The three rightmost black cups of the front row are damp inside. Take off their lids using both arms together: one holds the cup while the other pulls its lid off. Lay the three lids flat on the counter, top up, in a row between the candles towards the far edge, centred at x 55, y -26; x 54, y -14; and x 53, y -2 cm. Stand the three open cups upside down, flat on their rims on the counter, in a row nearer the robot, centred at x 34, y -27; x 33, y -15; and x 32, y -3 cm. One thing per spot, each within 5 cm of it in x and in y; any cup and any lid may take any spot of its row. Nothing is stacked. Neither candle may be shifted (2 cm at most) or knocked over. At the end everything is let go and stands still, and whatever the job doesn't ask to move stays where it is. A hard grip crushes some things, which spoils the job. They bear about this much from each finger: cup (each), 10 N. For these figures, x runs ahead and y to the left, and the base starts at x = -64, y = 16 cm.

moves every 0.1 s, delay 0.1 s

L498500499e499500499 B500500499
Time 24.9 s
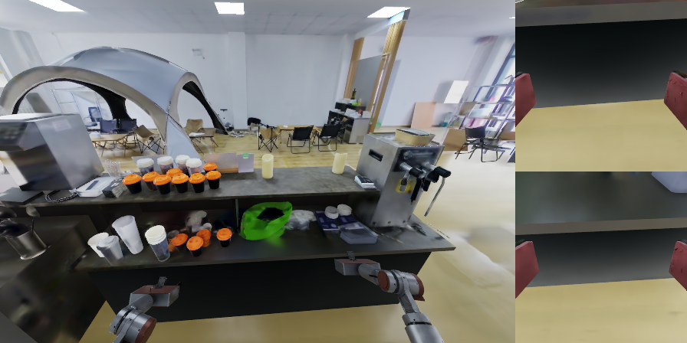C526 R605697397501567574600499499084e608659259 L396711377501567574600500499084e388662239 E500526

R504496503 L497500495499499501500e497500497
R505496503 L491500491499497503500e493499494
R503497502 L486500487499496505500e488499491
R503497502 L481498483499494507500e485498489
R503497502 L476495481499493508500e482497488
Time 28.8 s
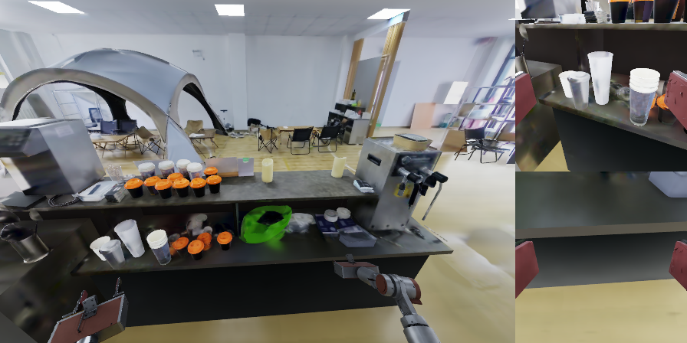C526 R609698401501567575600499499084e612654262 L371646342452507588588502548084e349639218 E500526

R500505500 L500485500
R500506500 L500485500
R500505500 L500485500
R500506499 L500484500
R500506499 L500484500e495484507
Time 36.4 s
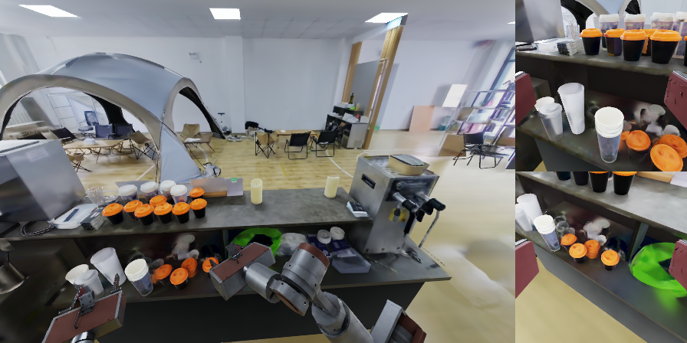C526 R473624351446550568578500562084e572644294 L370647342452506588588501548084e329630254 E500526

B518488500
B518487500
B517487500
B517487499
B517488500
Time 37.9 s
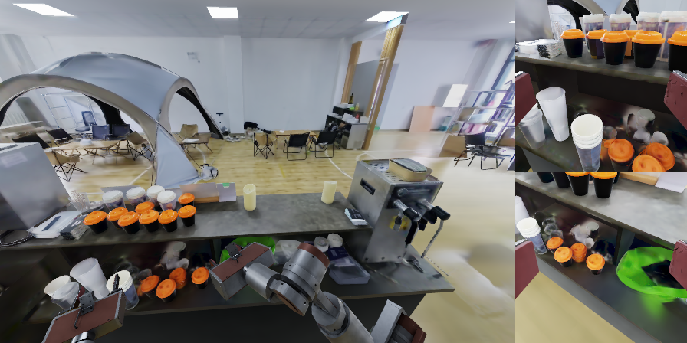C526 R474622350446550568578500562084e573642293 L371646341452506588588501548084e330629254 E500526

B518488500
B517488500
B517487499
B517488499
B517488500
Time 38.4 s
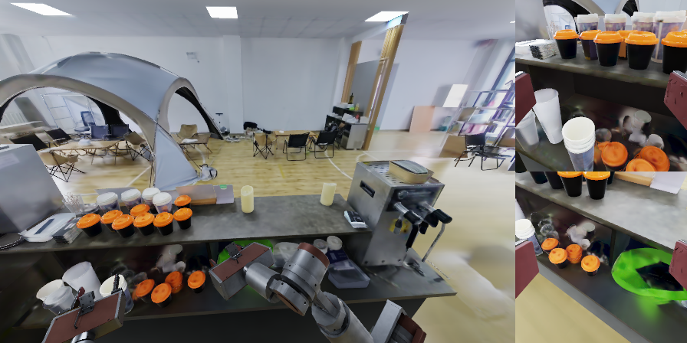C526 R473623350446550568578500562084e572643293 L370646341452506588588501548084e328630253 E500526

B518488500
B518488500
B518488500
B517487500
B517487500
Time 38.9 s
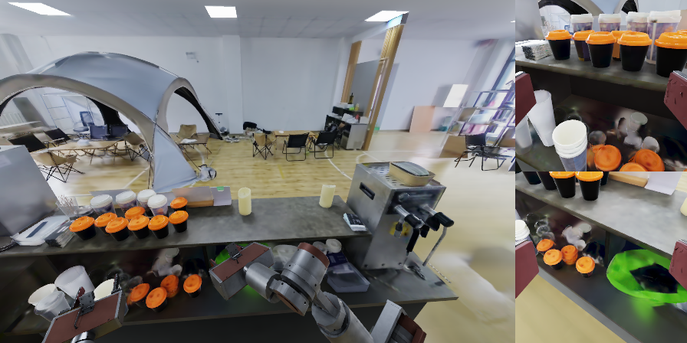C526 R474619350447550568579500562084e572638292 L370642341453506588588501547084e329625254 E500526

B517488500
B517488500
B518488500
B518488500
B518488500
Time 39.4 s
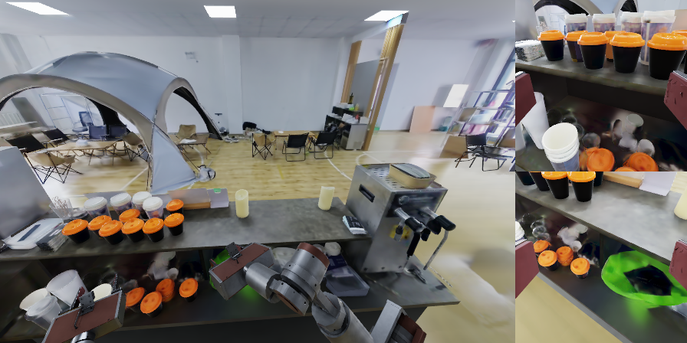C526 R471623351446550568578500562084e570643294 L368646342452506588588501548084e326630254 E500526

B517488500
B517488500
B517488500
B517488500
B517488499
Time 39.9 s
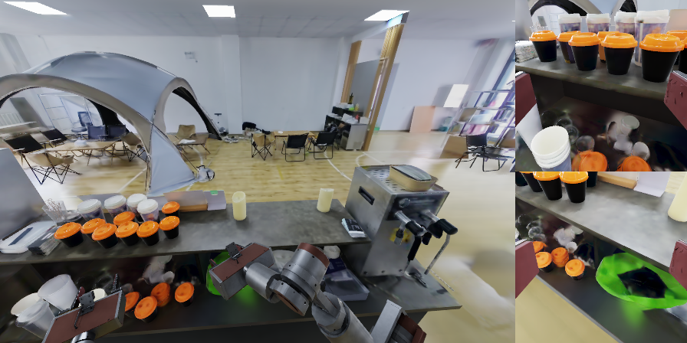C526 R471627353447550568579500562084e569647296 L368651345453506588588501547084e326634258 E500526

B518488499
B518488500
B518488500
B518487500
B517487500
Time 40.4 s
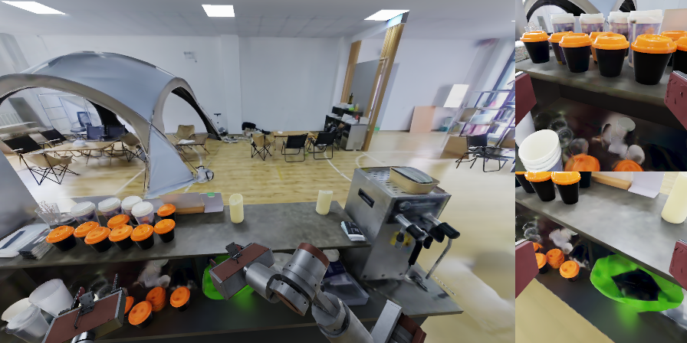C526 R473624347446550568578500563084e572644290 L370647337452506587587501548084e329630249 E500526

B517487500
B517488500
B517488500
B517488500
B517488500
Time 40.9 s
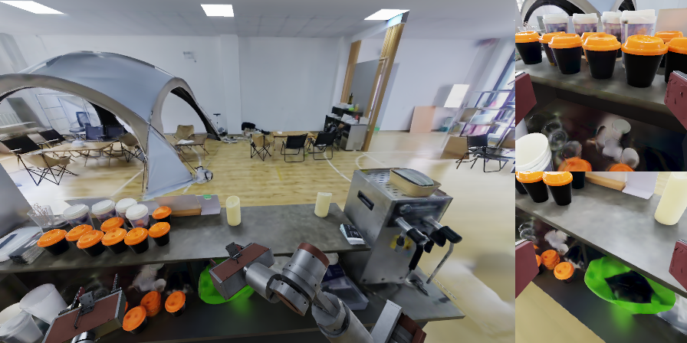C526 R475626349446550568578500562084e574646292 L372649340452506588588501548084e331632253 E500526

B518488500
B518488500
B518488500
B518488500
B517488500
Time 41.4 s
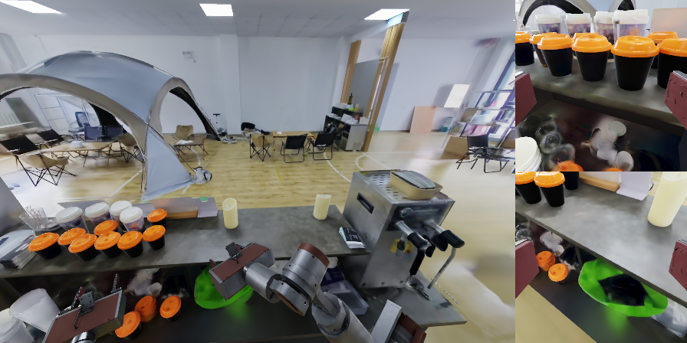C526 R476625352447550568579500562084e574645294 L372648343453506588588501547084e331631256 E500526

B517488500
B517488500
B517488500
B518488500
B518488499
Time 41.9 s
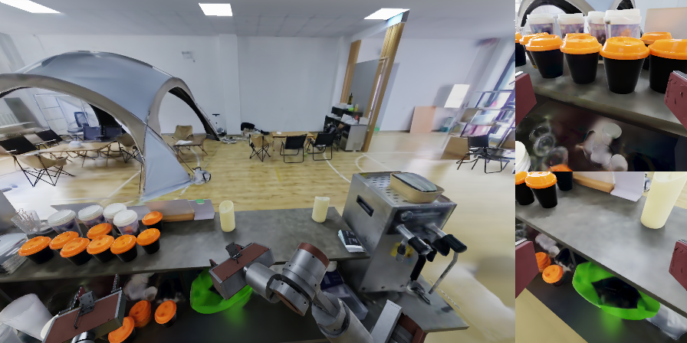C526 R473621349446550568578500562084e571641292 L370644340452506588588501548084e328627253 E500526

B518488499
B517487500
B517487500
B517487500
B517488500
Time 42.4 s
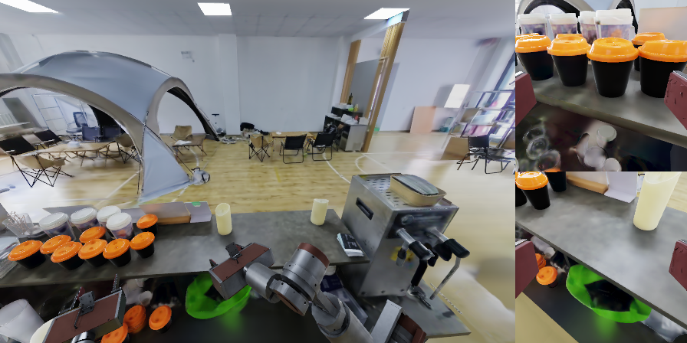C526 R477626351446550568578500563084e576646295 L374649341452506587587501549084e334632253 E500526

B518488500
B518488500
B518488499
B518488500
B517488500
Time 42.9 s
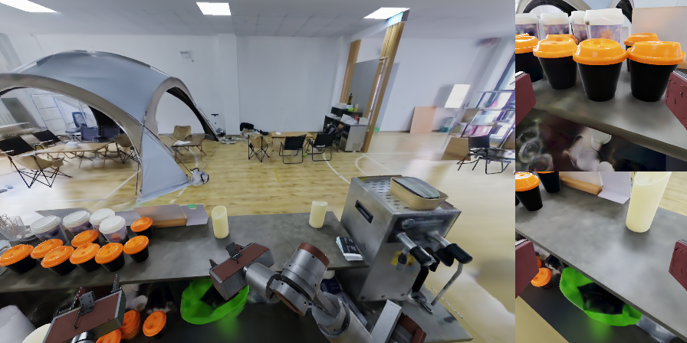C526 R474622347446550568578500562084e573642290 L371645339452506588588501548084e330629251 E500526

B517488499
B517488500
B517488500
B517488500
B517488500
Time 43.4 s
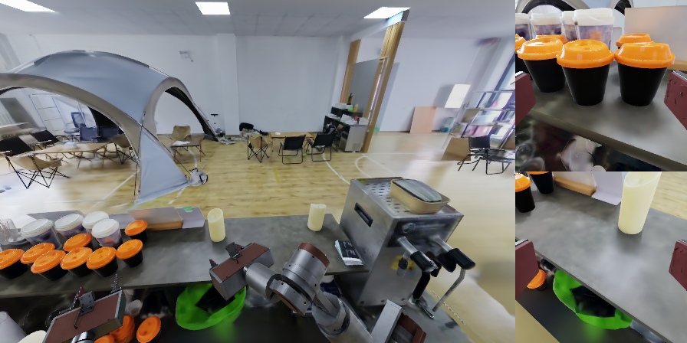C527 R473625348447550568579500561084e571644290 L370648340453506588588501547084e328631253 E500526

B517488499
B518488499
B518488500
B518488500
B518487500
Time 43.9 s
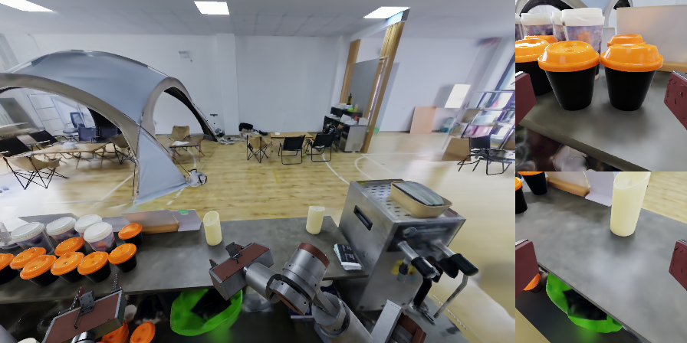C527 R474626348445550567578500563084e573645292 L371649338451506587587501549084e331632250 E500526

B517487500
B517487500
B517488500
B517488500
B518488499
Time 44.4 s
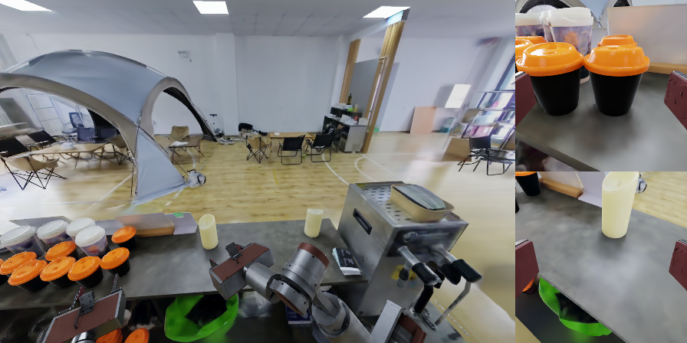C527 R471628350446550568578500562084e570648293 L368651341452506588588501548084e327634253 E500526

B513491500
B509493500
B505496500
hold
hold
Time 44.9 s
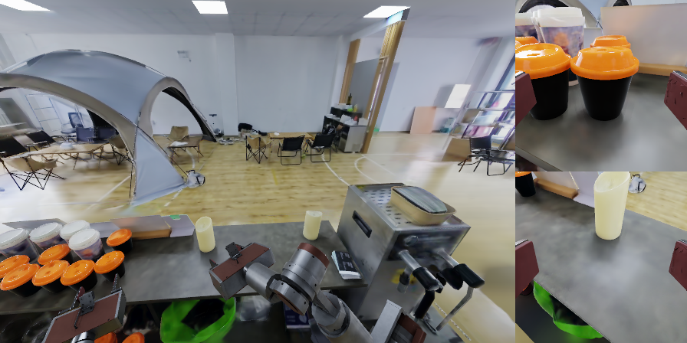C527 R473625349446550568579500562084e571645292 L370648341452506588588501548084e329632252 E500526

hold
L502500502e503503498
L507502506501500498500e508510491
L512504511502501496500e515518482
L513506514503501497500e521523474
L510508514503500497500e528526467
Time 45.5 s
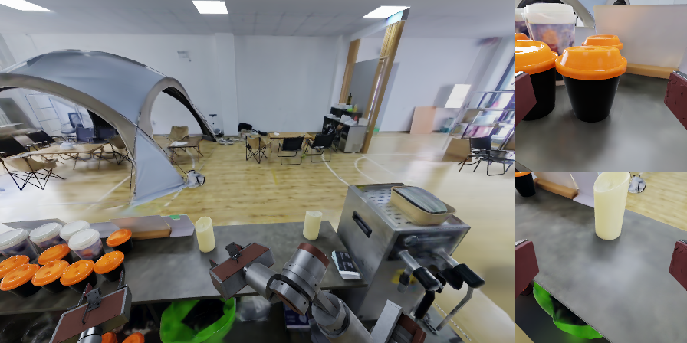C527 R473625349446550568579500562084e571645292 L373649344453506588588497547084e333637248 E500526

L504510513e532526460
L498513509500498500500e536525455
L490516504499497501500e537521455
L485518500498497502500e536515456
L483518496497496503500e533511461
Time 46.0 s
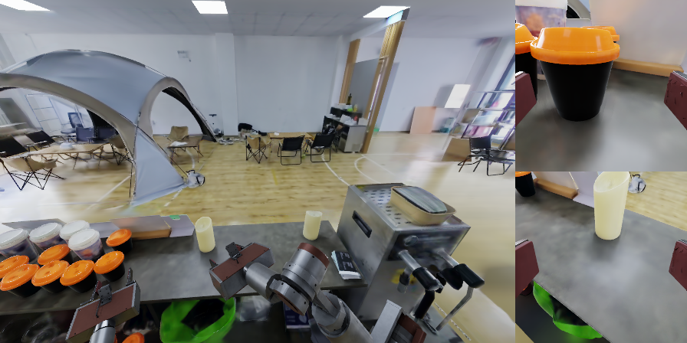C527 R473625349446550568579500562084e571645292 L372655350452505587587496549084e350649228 E500526

L485516494496497502500e526507471
L490511495497498501500e515503482
L496504497e506501493
hold
hold
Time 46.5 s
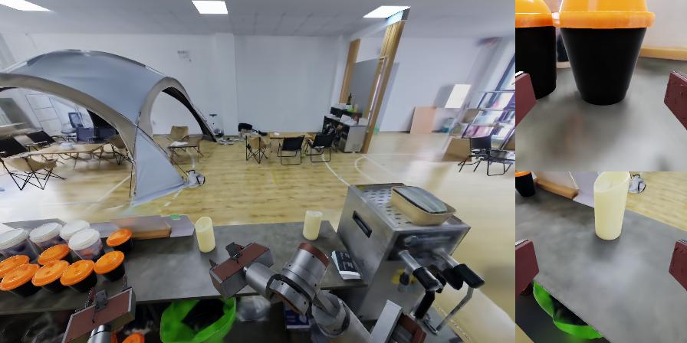C527 R473625349446550568579500562084e571645292 L367661348448507585585501552084e359652217 E500526

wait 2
R499499498 L498502505
R498500496 L495504510
R497501496 L494503511
R497500496e501495508 L494503512
R497500496500501500500e501493510 L494503512
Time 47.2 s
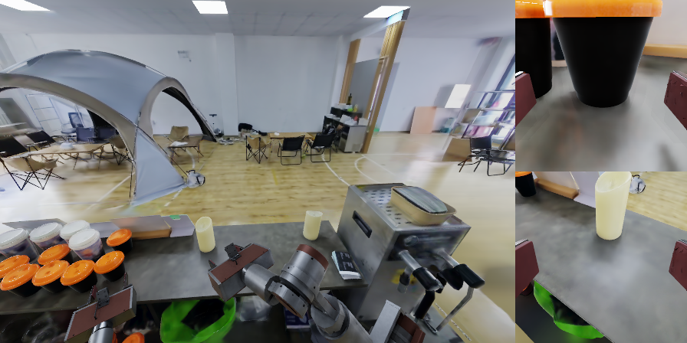C527 R472625348447550568579500562084e571644292 L365662351448507585585501552084e359652219 E500526

R497499497 L494503512
R496501498 L494503511
R495501499500501500500 L494503512501501500500
R496501501e500494509 L494503511
R496501503e503492512 L494502511
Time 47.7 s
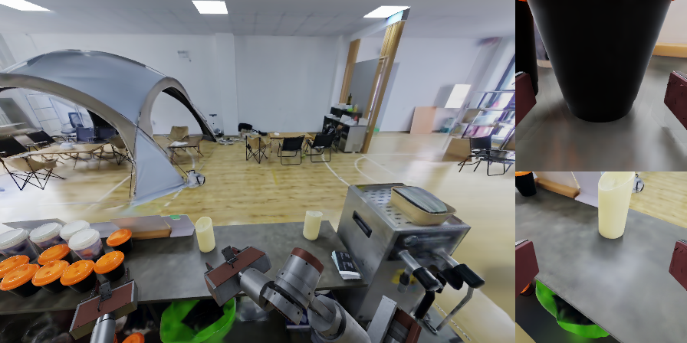C527 R470625347447550569580500561084e570643294 L362664357449507585586501552084e357653224 E500526

R497501504 L494501511
R497502504 L494501511
R496502504 L494500511
R496501503e502493509 L494500510
R498500502e503493511 L496500506
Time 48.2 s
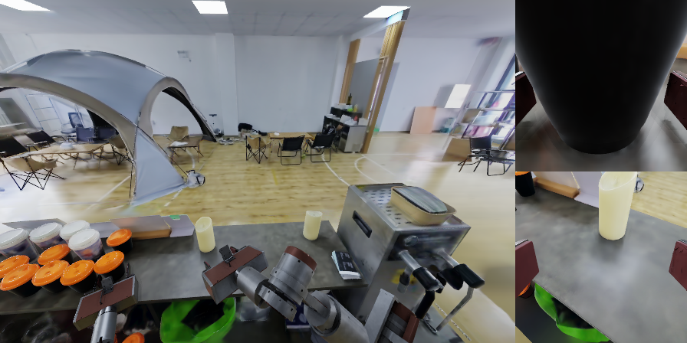C527 R468626348448550569580500560084e571641297 L359665363449507586586501551084e356652228 E500526

R498500503 L499499502500500500495
R497502503 L500499500500500500495
R498500501 L500500500500500500495
R500499500 L500500500500500500495
L500499500500500500495
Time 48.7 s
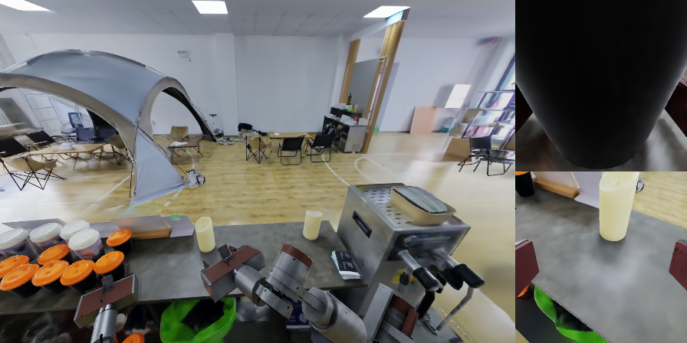C527 R467627350448550569580500560084e571639299 L358665364449507586586501551078e356652229 E500526

L500499500500500500495
L500500500500500500495
L500500500500500500495
L500500500500500500495
L500499500500500500495
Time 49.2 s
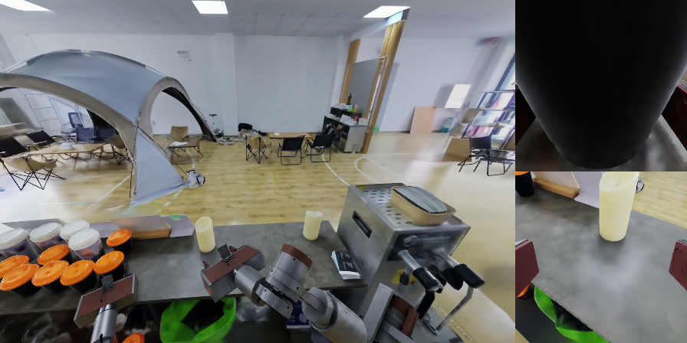C527 R467627350448550569580500560084e571639299 L358665364449507586586501551069e356652229 E500526

L500500500500500500495
hold
hold
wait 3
L500499500500500500495
L500499500500500500508
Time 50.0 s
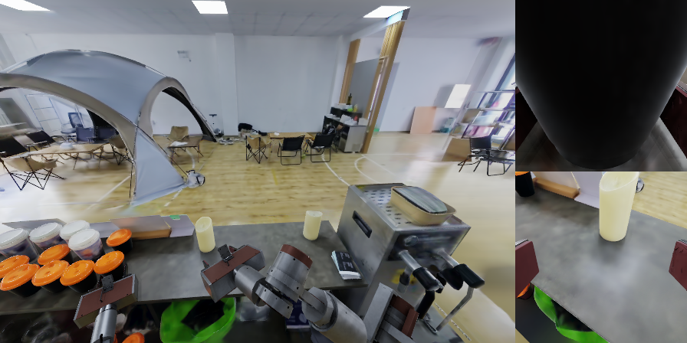C527 R467627350448550569580500560084e571639299 L358665364449507586586501551066e356652229 E500526

hold
hold
hold
L501496499
L501493499
Re502495506 L501493499
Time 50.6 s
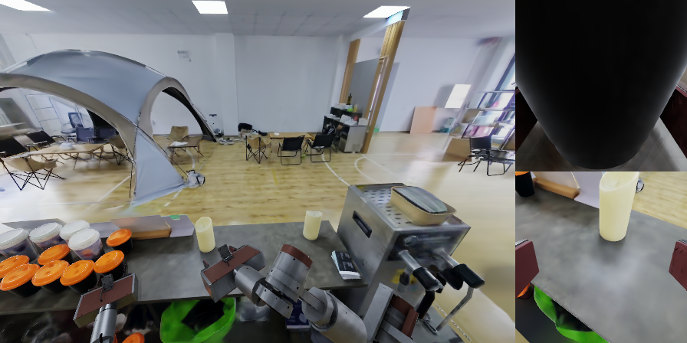C527 R467627350448550569580500560084e571639299 L359664364449506586586501551066e356652229 E500526

Re503495507 L501494498
L501495498
L501495498
L501495499
L501495499
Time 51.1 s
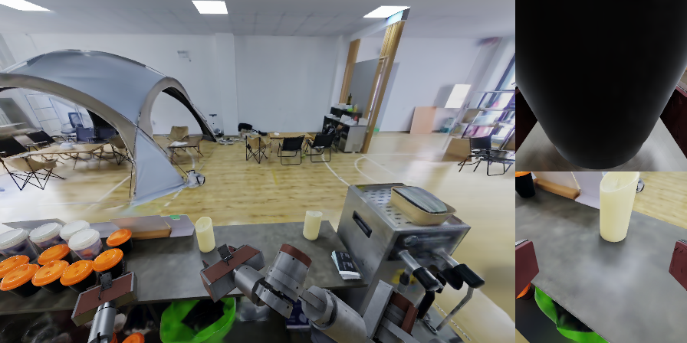C527 R467627350448550569580500560084e572638301 L359661364449506586586500551066e356652228 E500526

L501496499
L501497499
L500497499
L500497499
L501498499
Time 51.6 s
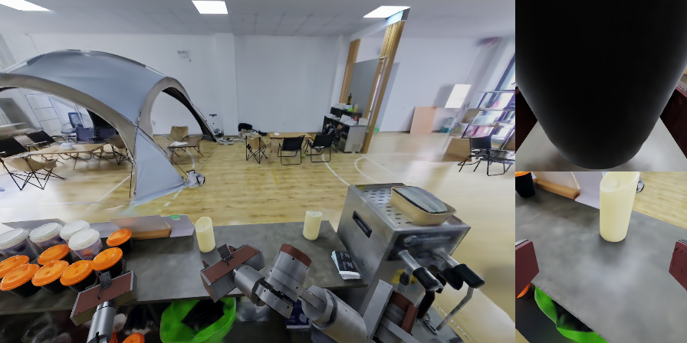C527 R467627350448550569580500560084e572638301 L359659363449506586586500551066e356652228 E500526

L501498499e496498503
L500497499e496498503
L500496500
L501497499
L500498499
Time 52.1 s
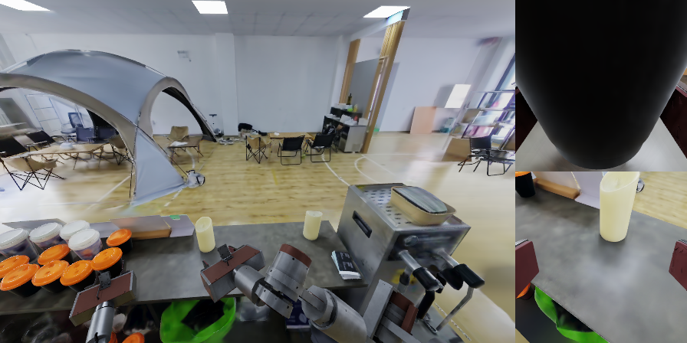C527 R467627350448550569580500560084e572638301 L360658362449506586586501551066e355652228 E500526

L500498499
Re501497504 L500497500
Re501497504 L500497500
L501497499
L501498499
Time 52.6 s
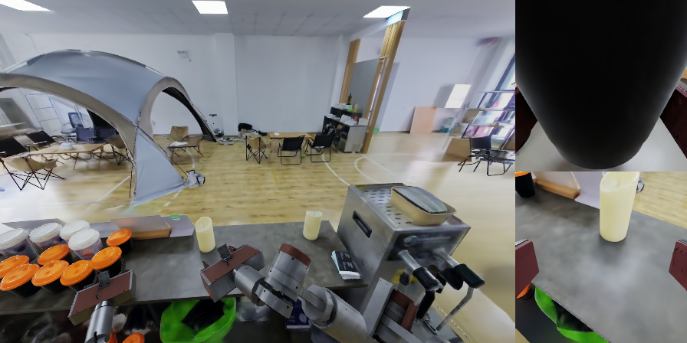C527 R467627350448550569580500560084e572638302 L360657362449506586586500551066e355652228 E500526

hold
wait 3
L530503501499503500500e516508501
L598500501498511500500e551524504
L645483500500517499500e578530508
L620472499503513498500e567522508
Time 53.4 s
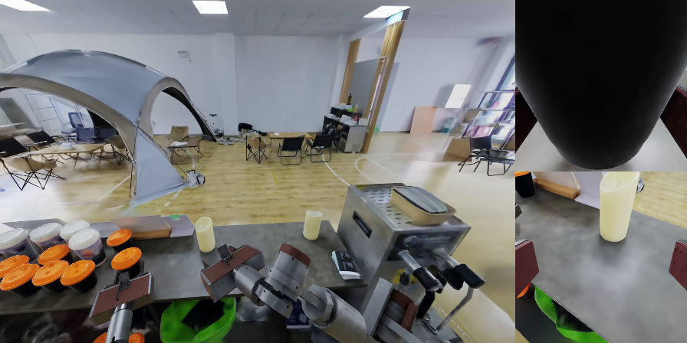C527 R467627350448550569580500560084e572638302 L387657362458508590591503542066e365657229 E500526

L552483499503505498500e531508505
L509495500
hold
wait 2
L550504502498509500500e520504502
L645501499498526500500e558508507
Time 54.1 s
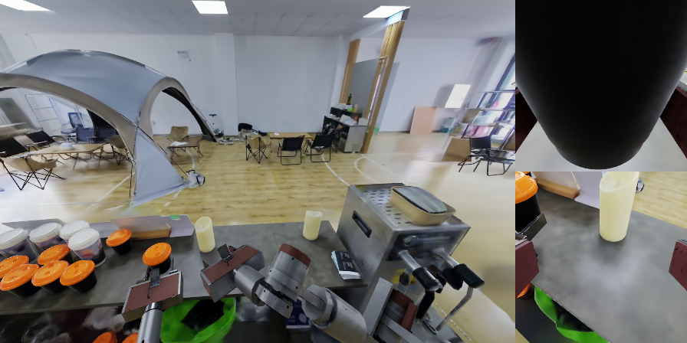C527 R467627350448550569580500560084e572638302 L413652362468507595595501532066e383662231 E500526

L610497498500520499500e545506505
L583489494501514499500e535502504
L551492496501509501500e521501503
L518495498501503499500
hold
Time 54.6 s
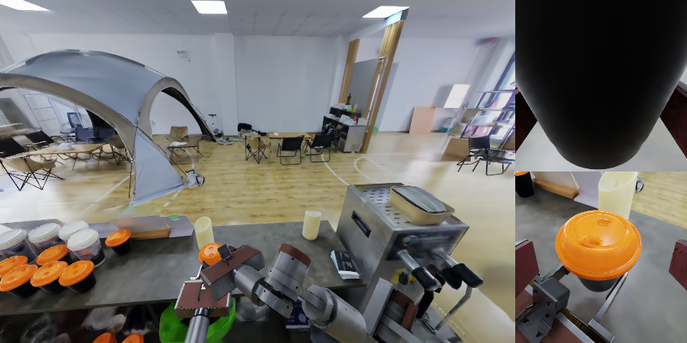C527 R467627350448550569580500560084e572638302 L458650360496507600600501504066e401664233 E500526

hold
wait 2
R496502505498502502500
R493504509496504505500
R493504510496504506500
R493504510496504506500
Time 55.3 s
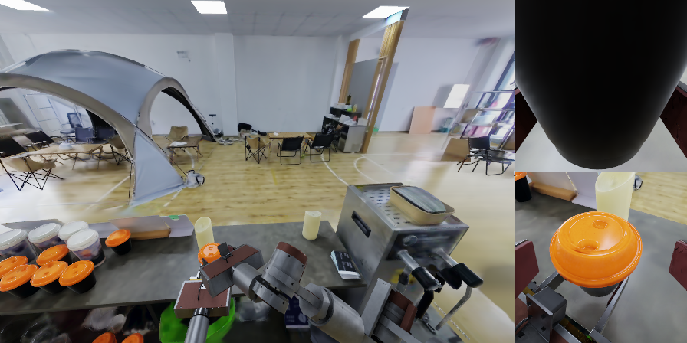C527 R466628352448550569582505557084e571638301 L458650361496507600600501504066e401664233 E500526

R492504510496504506500 Le506499492
R492504510496504506500 Le507499491
R492505511498502504500e499496505
R493504511e501493509
R493503511
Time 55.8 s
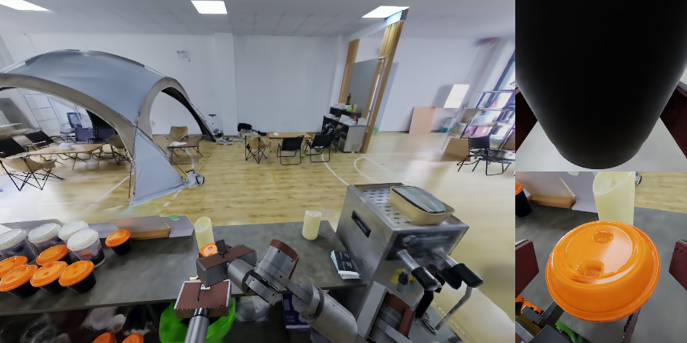C527 R461631358447549569584516552084e569638299 L458650360496507600600501504066e402664232 E500526

R493504511
R496502506499501500484
R499500501499501500484
R500500500500500500489
R500500500500500500489
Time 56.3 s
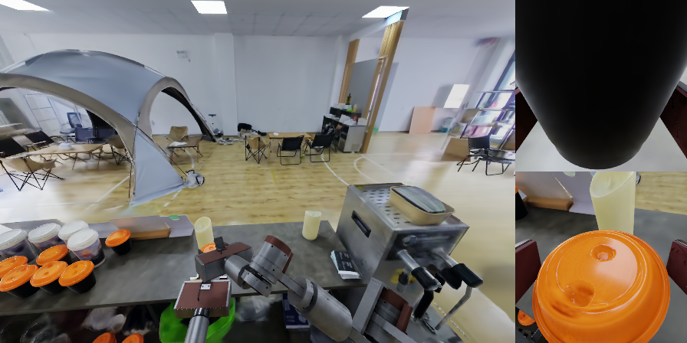C527 R459632361448549570584517551080e568637301 L458650360496507600600501504066e402664231 E500526

R500500500500500500489
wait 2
R501499501502500497490
R503498501503500494490
R504497502503500493490
R503497502503500494490
R503497502502499495490
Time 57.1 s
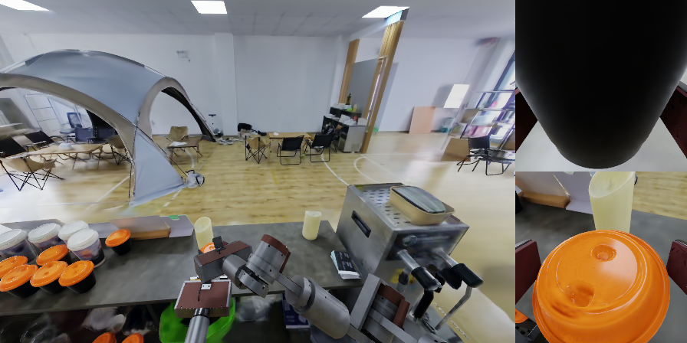C527 R459631361451551571585510552080e567635302 L459650361497507600600501503066e402664231 E500526

R503497502502499497490
R501498501
R500500500500501500490 Le504499496
R498500499498500504490 Le504499496
R496499498496500507490
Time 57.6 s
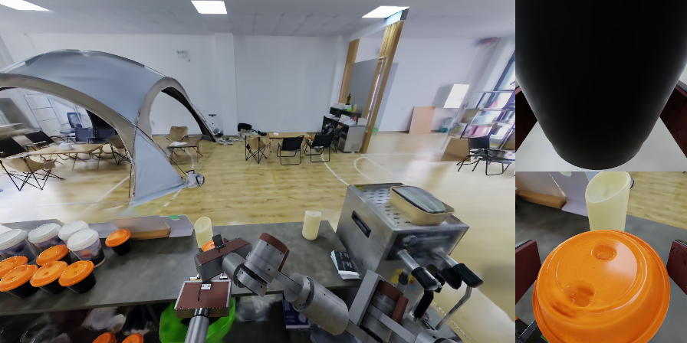C527 R460629362452550572585506552080e567634303 L458650360496507600600501504066e403664231 E500526

R496499499496500509490
R496498498496500509490
R497498498496500508490
R497497499497500506490
R499496500
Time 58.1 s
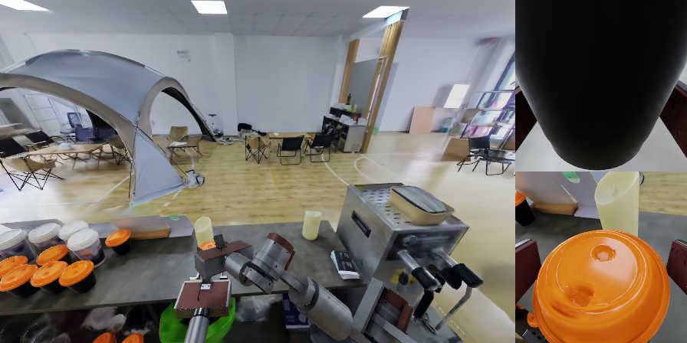C527 R458629361445548568583522551080e568637301 L458650360496507600600501504066e403664230 E500526

R501494500501500499490
R502492501502500496490e498490511
R502490501502500496490e497488512
R502492501502500497490
R502495503 L500499498
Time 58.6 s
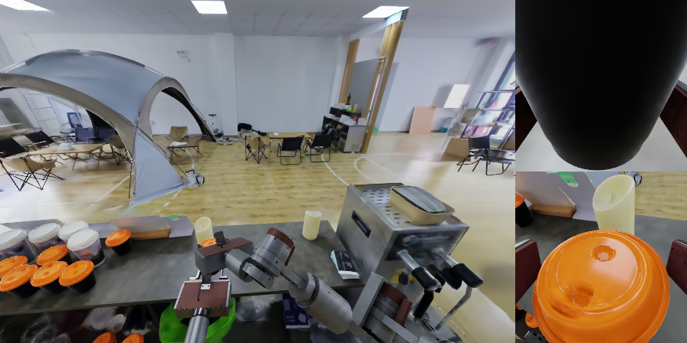C527 R459626361447549569584519551080e568634303 L458650361496507600600501504066e403664230 E500526

R501495504 L500500496
R501495504 L500500495
R502495504 L500500495
R502496504 L500500496
R501496504500500499490 L500500496
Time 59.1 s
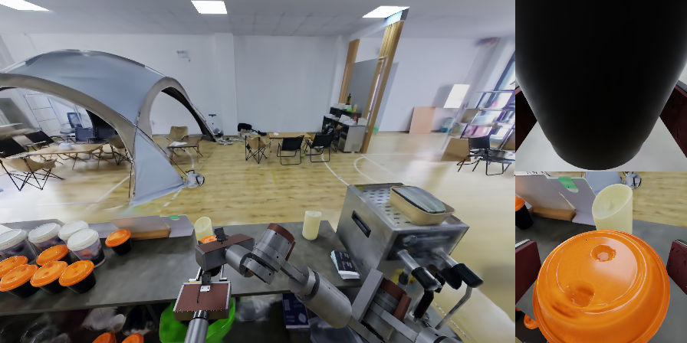C527 R460623363447549569584518551080e567633305 L458649359496507600600501504066e403664229 E500526

R501497503 L501499496
R501496502 L501500496
R501497503 L500500496
R501498503e496501497 L500499497
R501498502e496502496 L500500498
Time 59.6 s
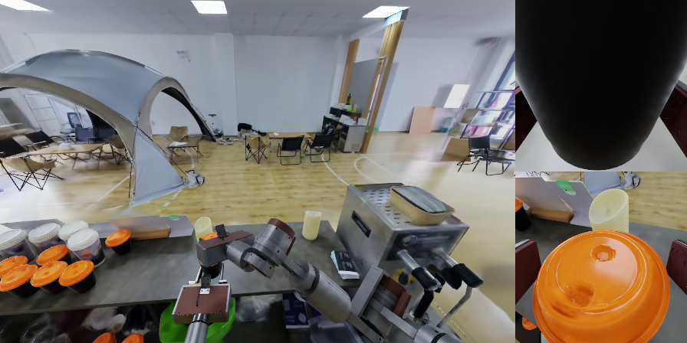C527 R461622365448549570584518551080e567631306 L459649357496507600600501504066e403664227 E500526

R501495504499500499490 L500497496e504498491
R503491507 L500493493e506498488
R502494505 L500496495
hold
hold
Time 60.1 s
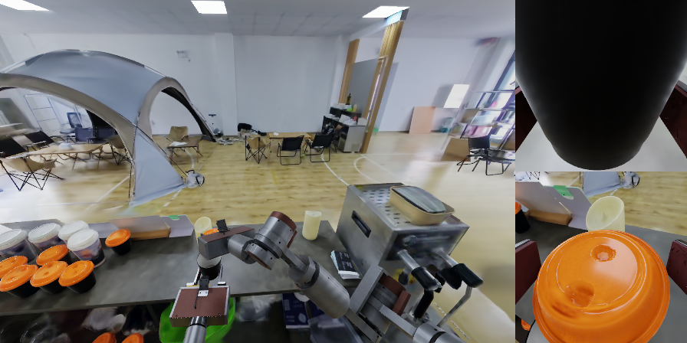C527 R461619367448550569584517551080e566630307 L458648355496507600600501504066e404663224 E500526

hold
R502505513e502502499
R509517541e507507496
R518529561500502500490e511511493
R519527550e509509494
R510513521e505504497
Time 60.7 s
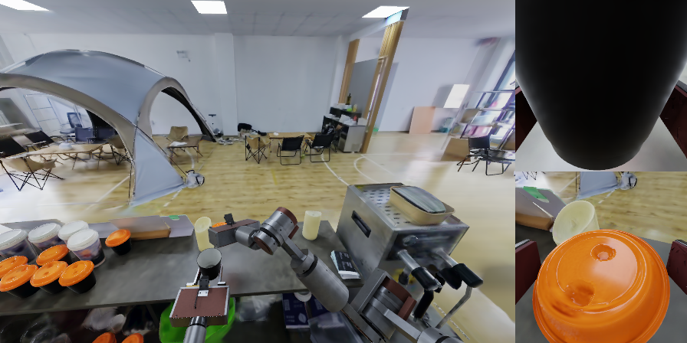C527 R467629386449550570585516550080e569633305 L458648355496507600600501504066e404663224 E500526

R502502504
hold
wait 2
R501505507e500501499
R504520524500498500490e501504496
R510539542e503507493
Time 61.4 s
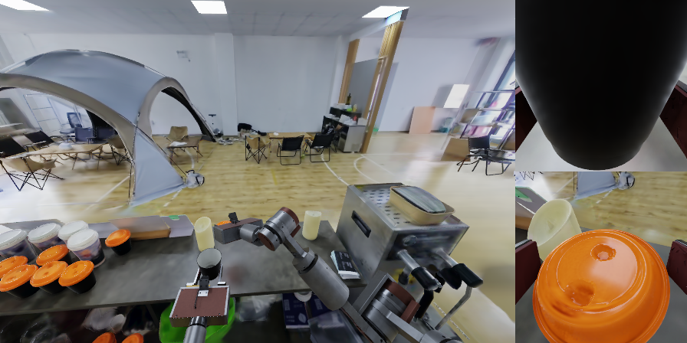C527 R467631390448550570585516551080e570634304 L458648355496507600600501504066e404663224 E500526

R519553550499499501490e504508492
R526559550e504509491
R529555541499502501490e503507492
R521537524e502505494
R509515509e501502498
